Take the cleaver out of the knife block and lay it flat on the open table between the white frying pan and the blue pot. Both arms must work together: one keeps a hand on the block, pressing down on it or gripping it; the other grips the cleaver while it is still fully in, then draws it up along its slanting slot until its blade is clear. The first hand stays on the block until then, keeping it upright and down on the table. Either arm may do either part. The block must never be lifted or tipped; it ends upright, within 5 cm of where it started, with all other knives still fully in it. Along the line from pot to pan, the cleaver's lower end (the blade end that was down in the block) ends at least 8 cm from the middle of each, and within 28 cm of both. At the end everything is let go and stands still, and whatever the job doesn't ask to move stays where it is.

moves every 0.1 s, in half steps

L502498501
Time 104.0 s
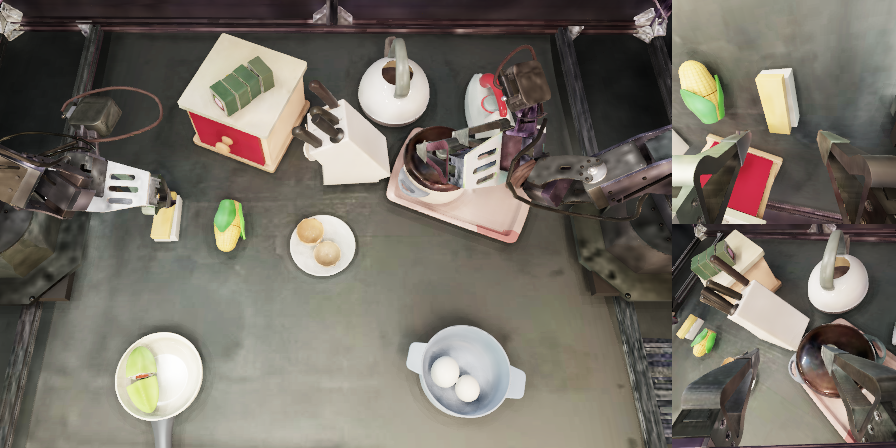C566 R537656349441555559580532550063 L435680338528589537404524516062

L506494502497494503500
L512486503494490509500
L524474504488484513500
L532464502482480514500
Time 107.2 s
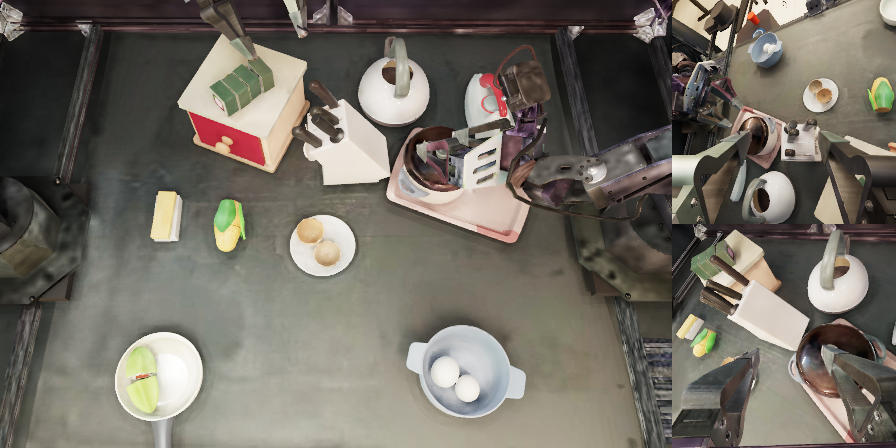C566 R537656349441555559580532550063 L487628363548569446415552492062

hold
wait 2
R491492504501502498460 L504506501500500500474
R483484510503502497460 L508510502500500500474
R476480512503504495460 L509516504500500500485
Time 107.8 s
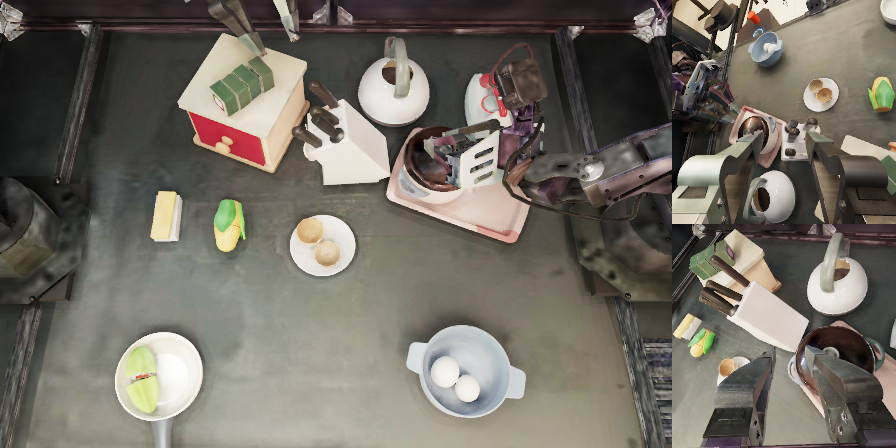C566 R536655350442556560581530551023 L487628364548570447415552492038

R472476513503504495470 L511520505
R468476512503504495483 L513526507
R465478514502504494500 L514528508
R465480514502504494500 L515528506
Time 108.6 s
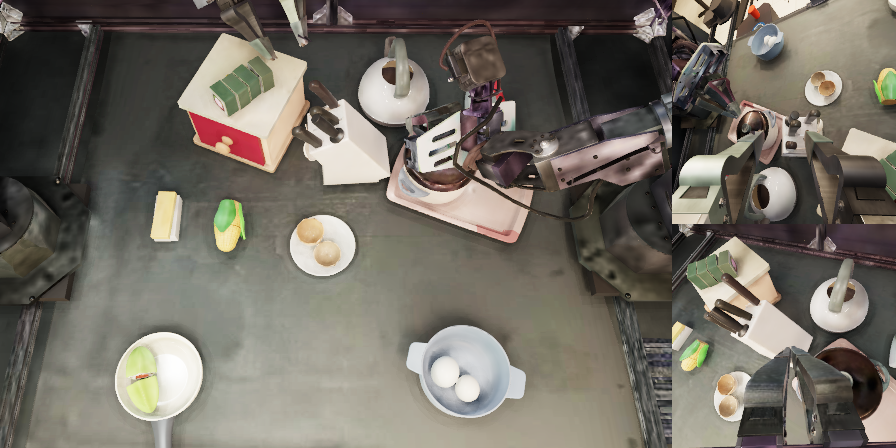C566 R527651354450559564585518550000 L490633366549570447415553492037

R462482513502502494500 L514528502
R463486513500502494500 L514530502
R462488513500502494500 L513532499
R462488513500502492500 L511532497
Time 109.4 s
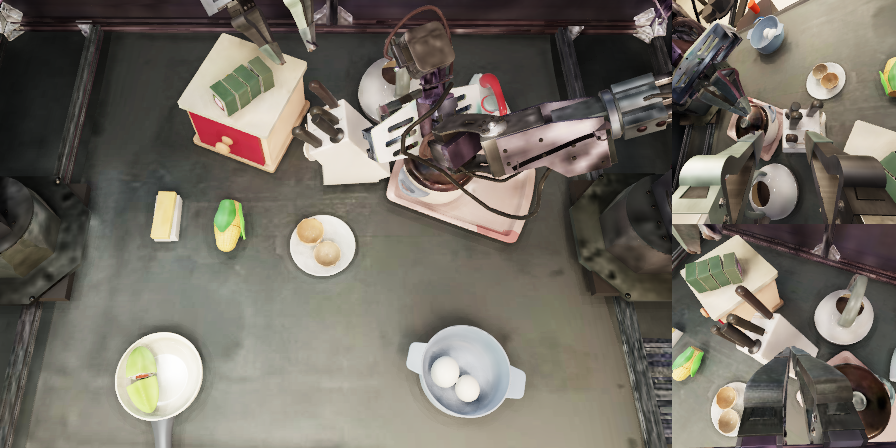C566 R517650357457563565586506550000 L492637368549570448416553492037

R471488509499500498500 L506530493
R469486506498500499500 L506530493
R474486506498500499500 L506528493
R476486506498500499500 L506528493
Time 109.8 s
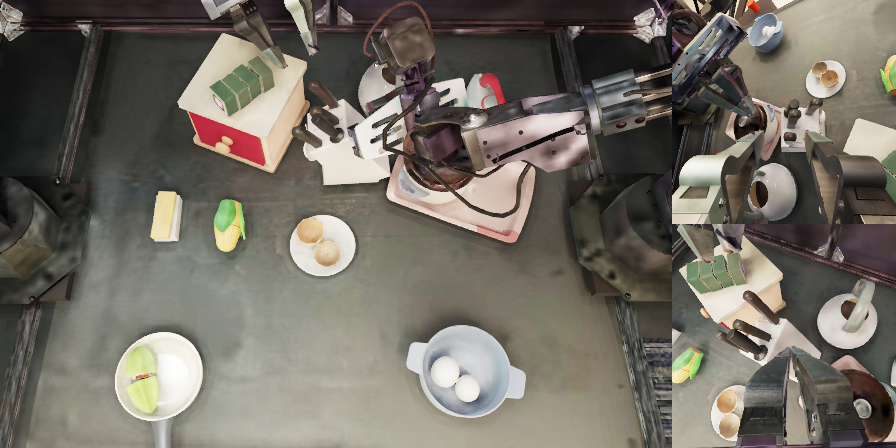C566 R514650358459564565586503551000 L492639368549570448416553492037

R480488505 L504528491
R480486505499500502500 L504526493
R480486505500500500500 L504526493
R480486505 L504526493
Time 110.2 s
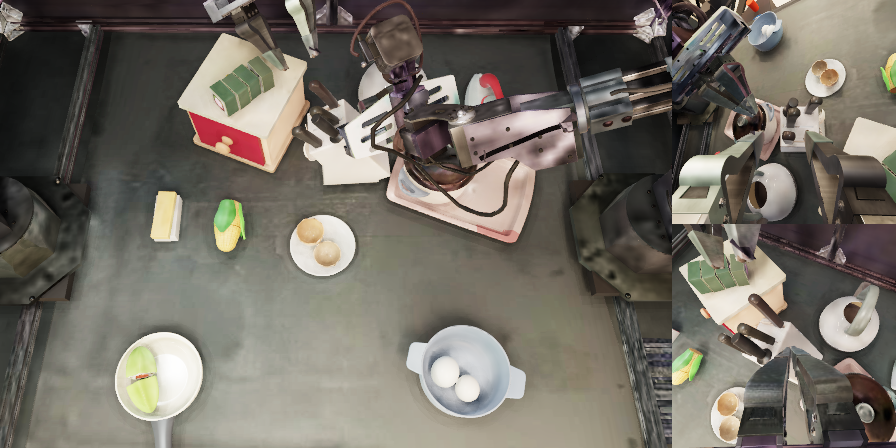C566 R511650359461565565586501551000 L493641368549570448416553492037

R482486504 L504526493
R482488504498500501500 L503524490
R482486504 L502524492
R482486504498500501500 L504524493
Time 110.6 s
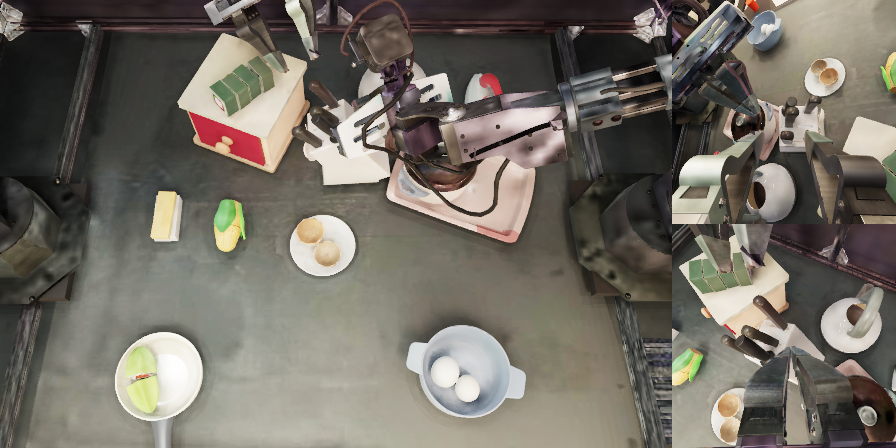C566 R510651359461566565586499552000 L493642368549570448416553492037

R482486504 L504524493
R482488504499500502500 L504524493
R484486504 L504524491
R482484504499498502500 L504524493
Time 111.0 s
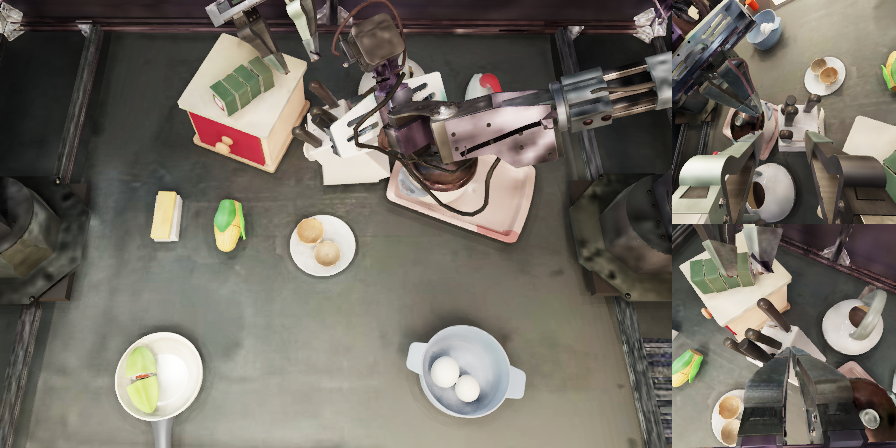C566 R508651359462566565585498552000 L493642368549570448416553492037

R482484504 L502524492
R482486504498500501500 L503524490
R484486504 L502524492
R488486505 L502522492
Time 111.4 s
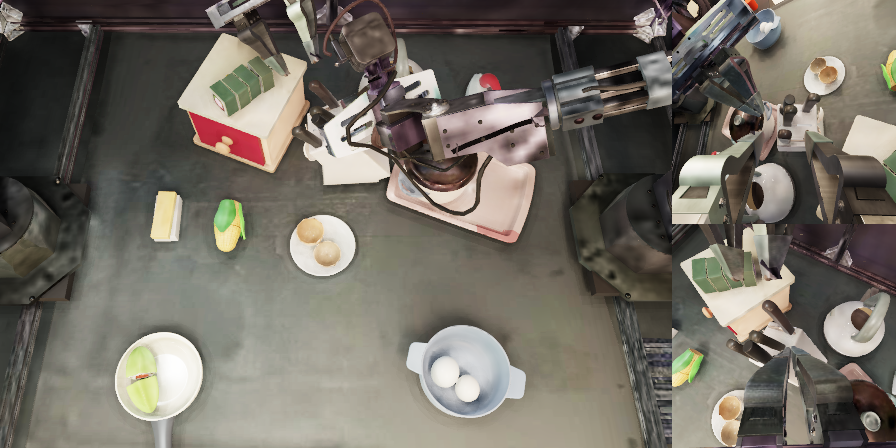C566 R507651359463567564585496553000 L493643368549570448416553492037

R491484504 L502520492
R493484504 L504518493
R493484502 L504518493
R491484502 L502514492
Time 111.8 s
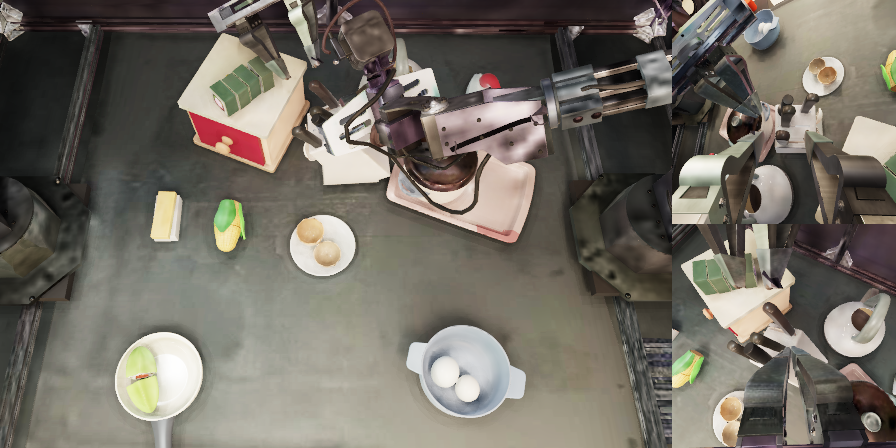C566 R506651360463567564585497553000 L493645367548570447415553492037

R494486500 L502508494
R496490501 L501504496
R498492501
R499494502
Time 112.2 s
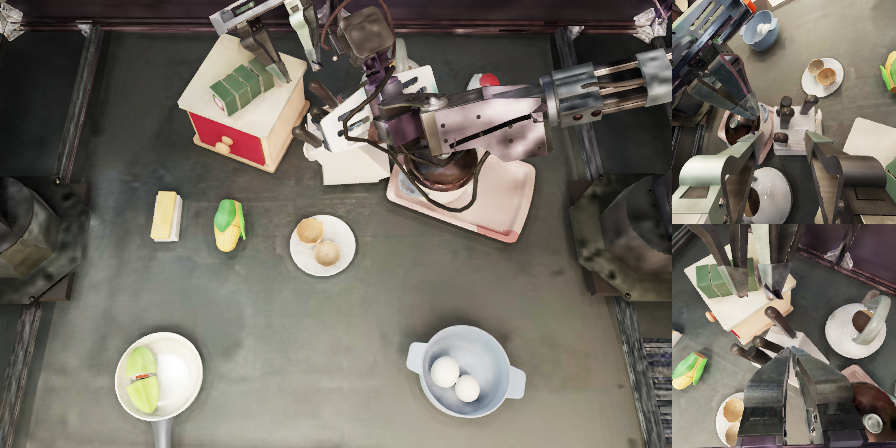C566 R506650360462567564585498552000 L493646367548570446415552492037

R500494500
R501496498
hold
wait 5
R493510502 L502504501
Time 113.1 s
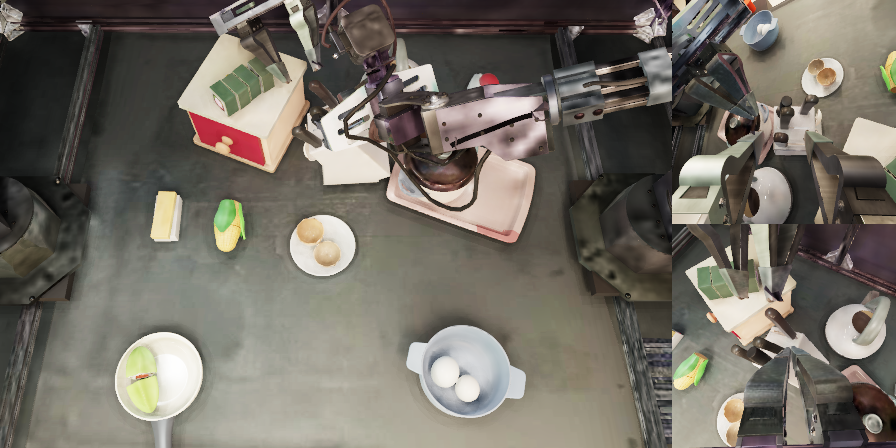C566 R505649360462567564585498553000 L493646367548570446415552492037

R485518509 L503506503
R480526513 L506512502
R481528516 L506512502
R489532512 L508512500
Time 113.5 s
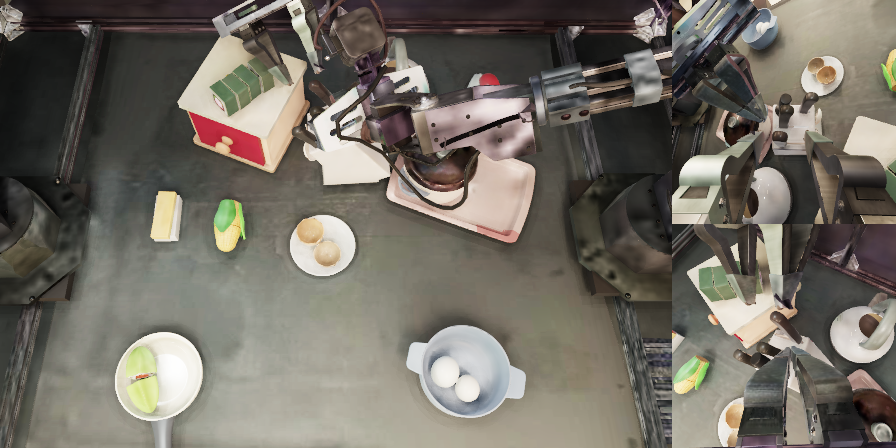C566 R503651361461567564585499553000 L494647367548570446415552492037

R492532506 L510514501
R497528503 L510512501
R503530503 L508510500
R507534504 L510508501
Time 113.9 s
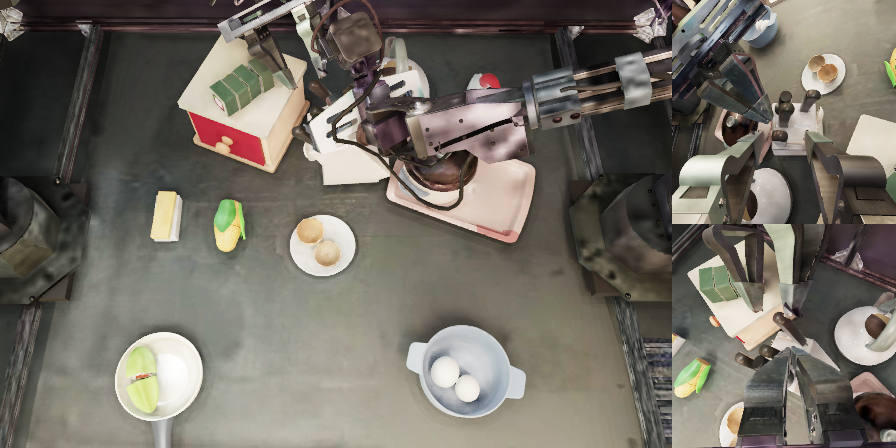C566 R502653362460566564585500553000 L495649367548570446415552492037

R509536504 L511510499
R510536503 L511512499
R510534503 L509512498
R512536503 L509512498
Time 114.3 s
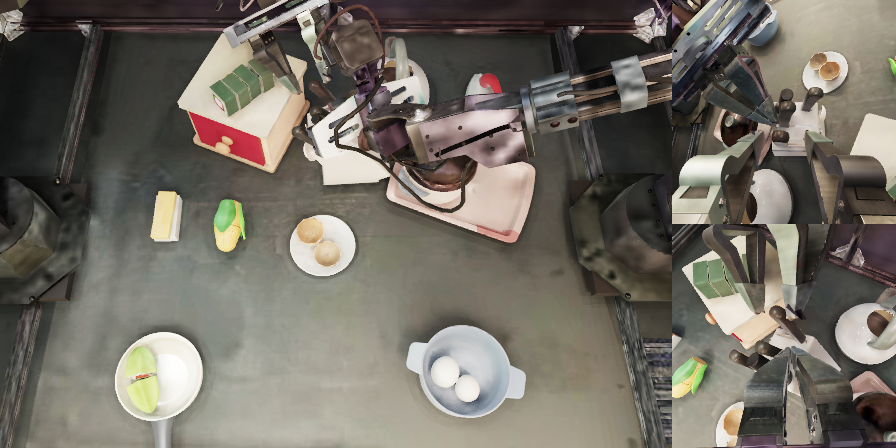C566 R502656362460566564585500553000 L497651366548570446415552492037

R510534503 L509510498
R509528504 L507510498
R509528504 L507512498
R510528503 L506510500
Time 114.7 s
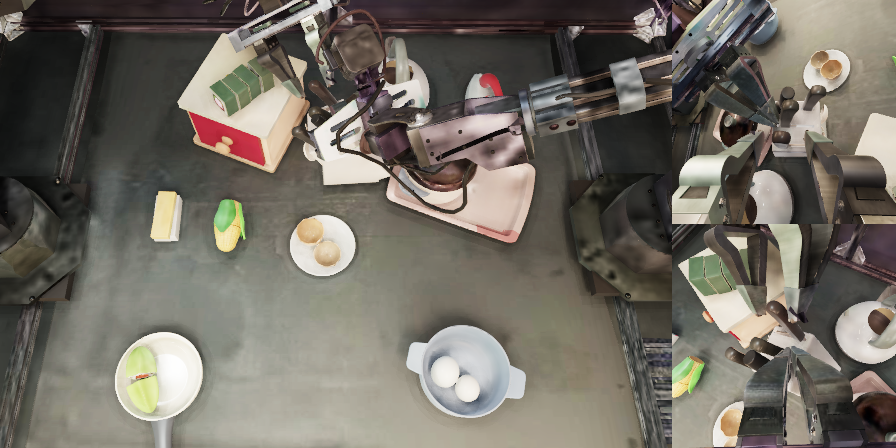C566 R503658362460566564585500553000 L498653366548570446415552492037

R510526503 L505508497
R510526503 L506508500
R510528503500502494500 L505508497
R510528503 L505510497
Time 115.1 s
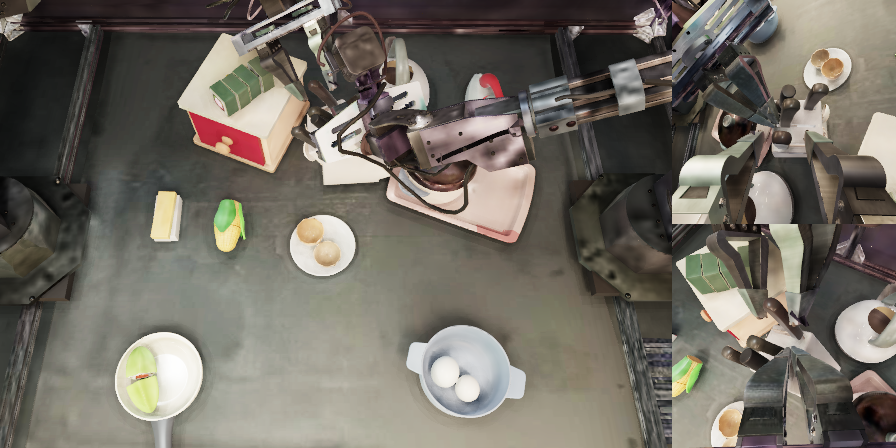C566 R503658362460566564585500553000 L499654366548570446415552492037

R510526503 L504506499
R510526503 L505508497
R508526502 L504508499
R510526503 L507510498
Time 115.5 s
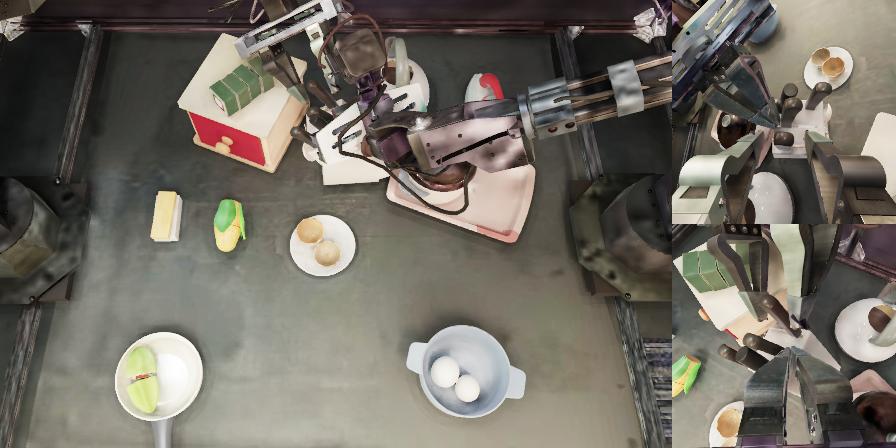C566 R504659362460566564585500553000 L499655365548570446415552492037

R510526503 L507508498
R510526503 L505508497
R508524502 L502504499
R509522504 L502504499
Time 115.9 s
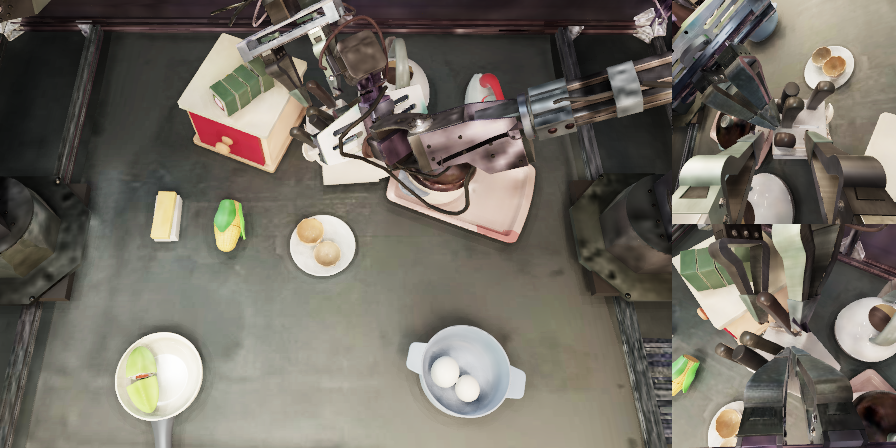C566 R504660362460566564585500553000 L500657365548570446415552492037

R508522502
R508522502
R509520504
R508520502
R508518502
R508518500
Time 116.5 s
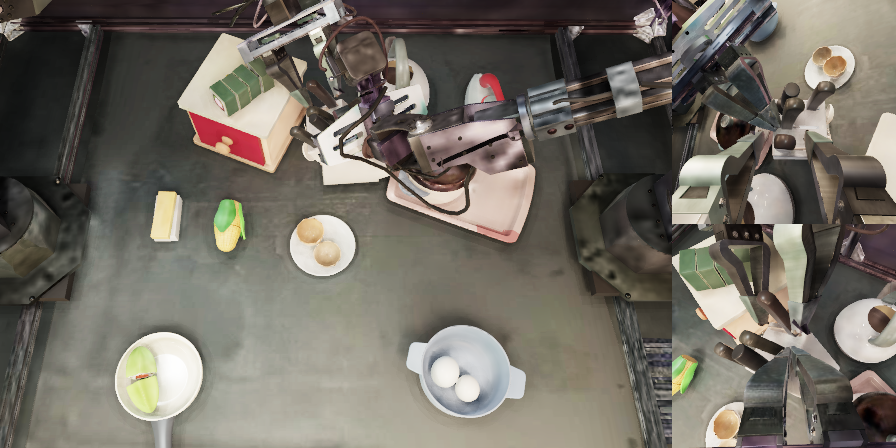C566 R504660362460566564585499553000 L500657365548570446415552492037

R506518500
R506516502
R506516500
R506516500
R506516500
R506516500
R506516500
R506516500
R508518502
R506516500
R506516500
R506516500
R506516500
R506518500
R506516500
R506516500
R506516500
R506516500
R506516500 L499500502500500500464
R506516500 L498500501500500500464
R506516500 L498500501500500500478
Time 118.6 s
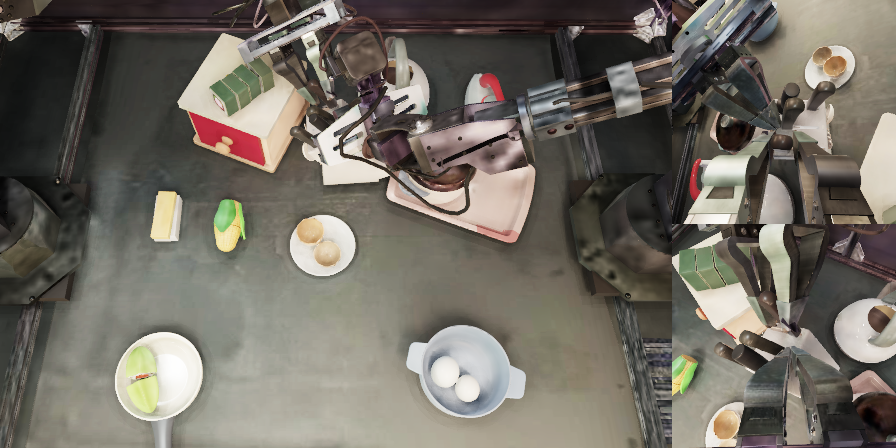C566 R504660362460565564585499553000 L500657365548570446415552492014

R506516500 L500500500500500500487
R506516500 L498500501500500500487
R506516500 L499500502500500500487
R506516500 L494492500
R506516500 L492486498
R506516502 L486478498
R506516500 L480466499
R506516500 L477462500
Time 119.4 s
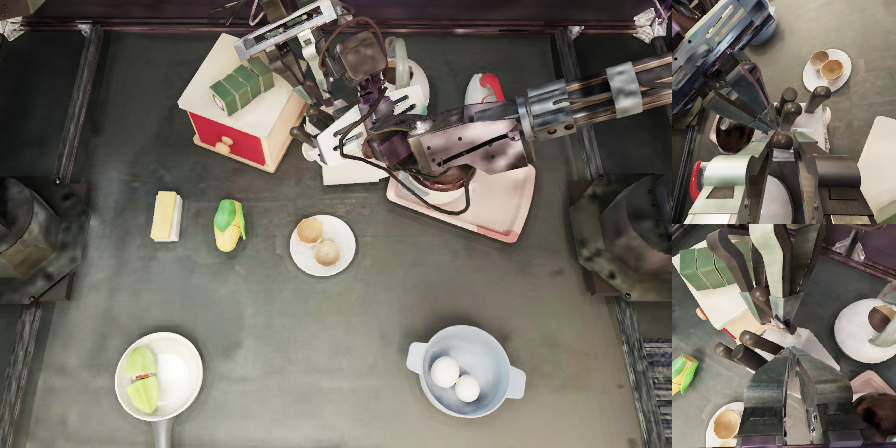C566 R504660362460565564585499553000 L499655364547570446415552493014

R506516500 L479458501
R506516500 L480458499
R506516502 L479456501
R506516500 L481458501
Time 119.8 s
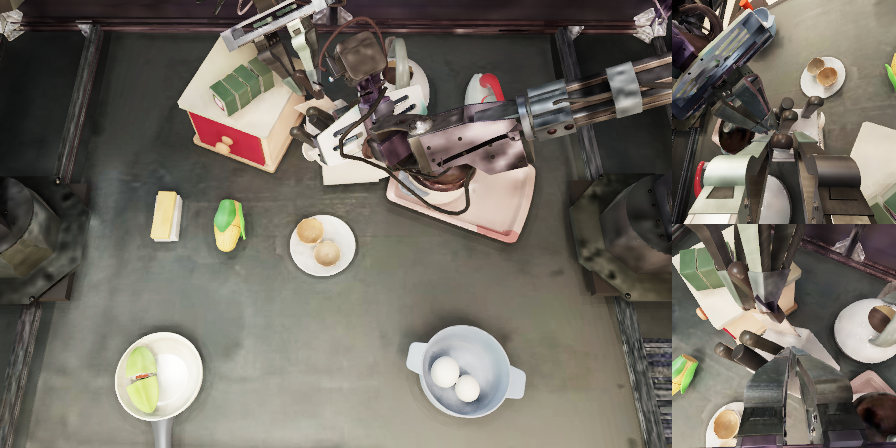C566 R504660362460565564585499553000 L495650364547570445415552493014

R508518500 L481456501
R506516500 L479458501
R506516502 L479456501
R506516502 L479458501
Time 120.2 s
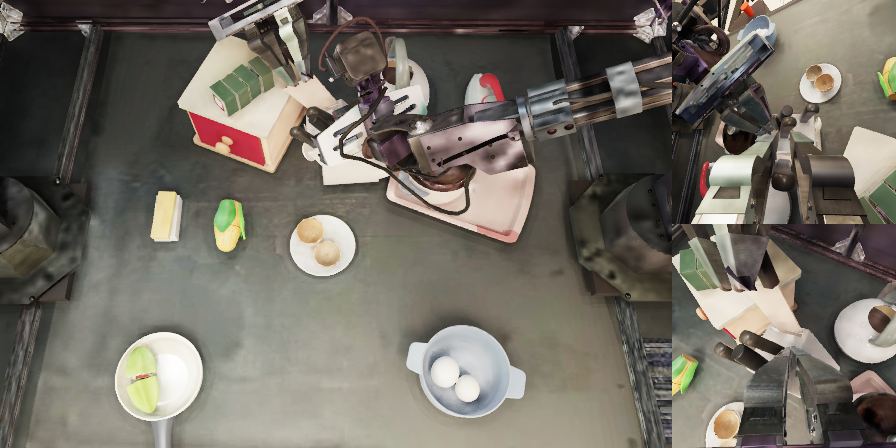C566 R504660362460565564585499553000 L492645364547570445415552493004

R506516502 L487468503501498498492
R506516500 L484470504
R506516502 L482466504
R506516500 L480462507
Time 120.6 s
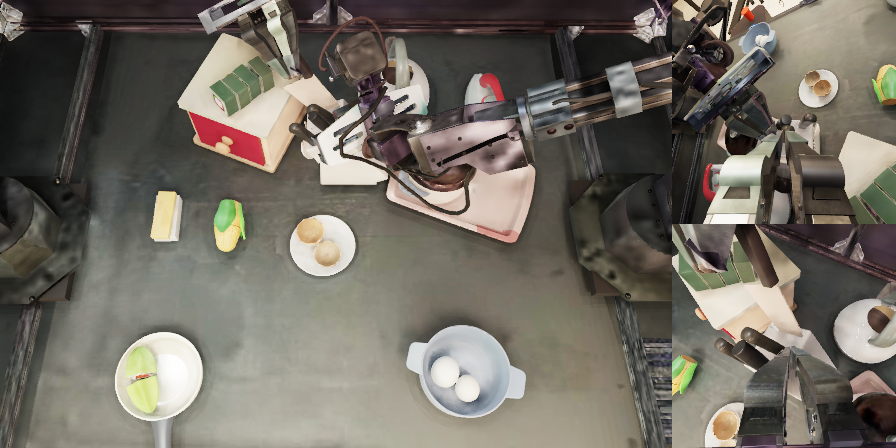C566 R504660362460565564585499553000 L490641363546569445415552493000

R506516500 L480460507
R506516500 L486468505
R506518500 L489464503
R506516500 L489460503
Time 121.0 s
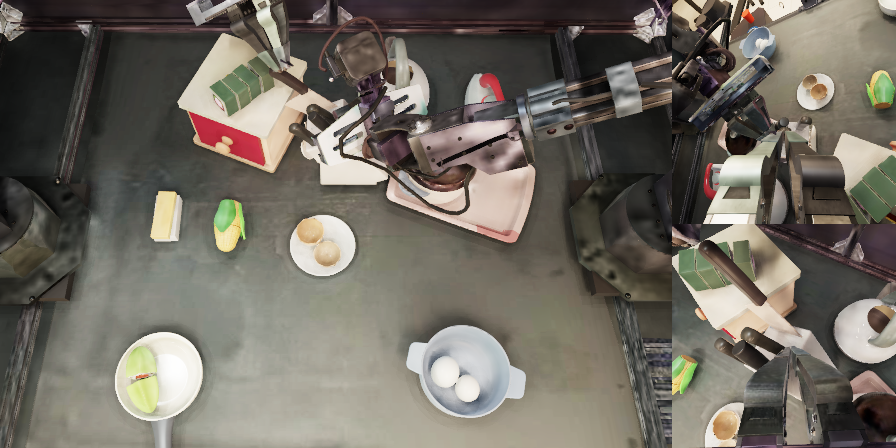C566 R504660362460565564585499553000 L487638363546569444414551492000

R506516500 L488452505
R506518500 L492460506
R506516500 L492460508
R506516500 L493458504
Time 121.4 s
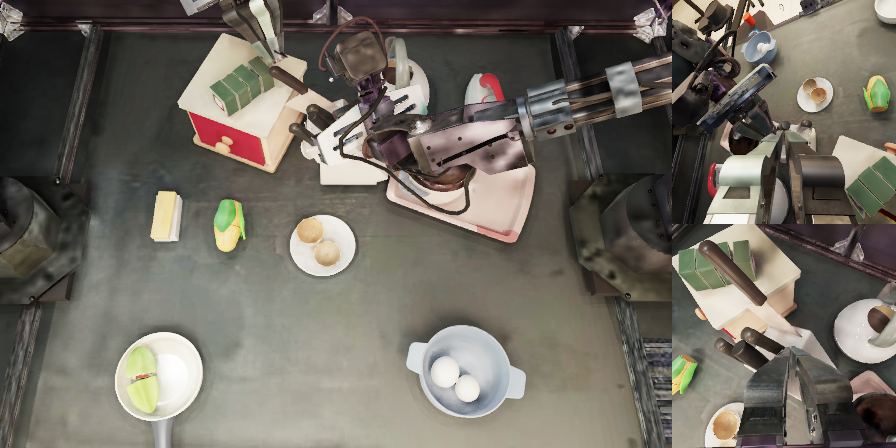C566 R504660362460565564585499553000 L486633363546569444414551492000

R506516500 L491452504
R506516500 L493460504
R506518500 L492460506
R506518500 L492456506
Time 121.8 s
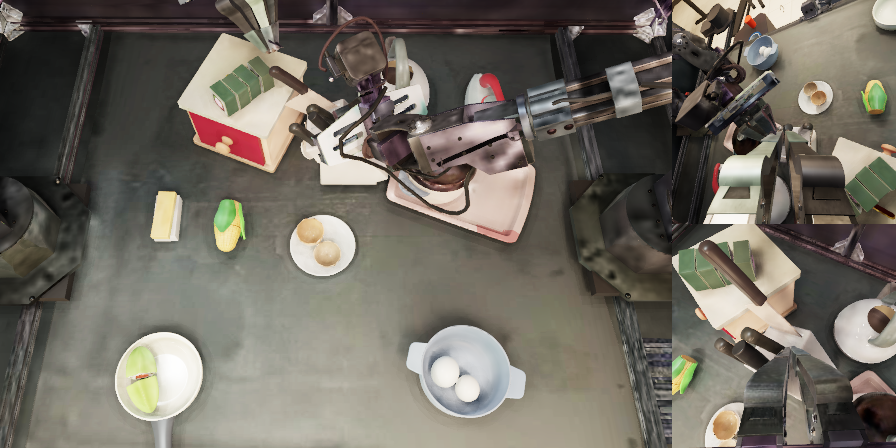C566 R504660362460565564585499553000 L485629363546569444414551492000

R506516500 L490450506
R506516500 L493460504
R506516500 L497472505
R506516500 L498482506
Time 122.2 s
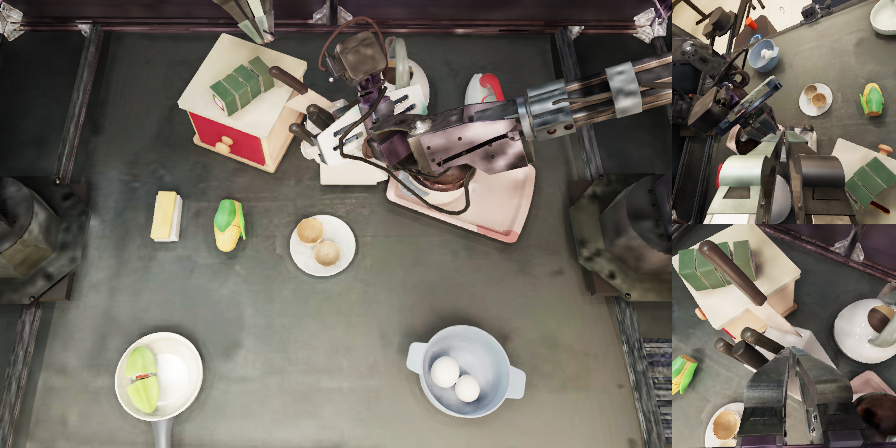C566 R504660362460565564585499553000 L484625363546569444414551493000

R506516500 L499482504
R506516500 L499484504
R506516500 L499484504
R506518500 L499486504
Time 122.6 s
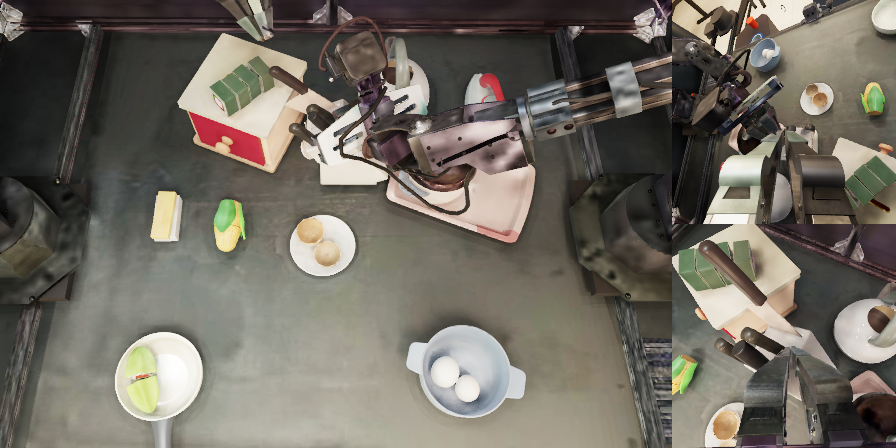C566 R504660362460565564585499553000 L484624363547569445415552493000

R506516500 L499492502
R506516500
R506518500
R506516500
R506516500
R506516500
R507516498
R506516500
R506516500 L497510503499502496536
